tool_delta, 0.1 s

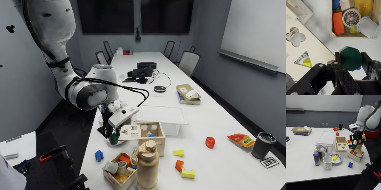R -134 476 494, 2 100 4, -64 4 -77, 40. Camera 666, 0 46 89, 100 0 0

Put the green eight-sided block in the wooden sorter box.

R507470496496492499460
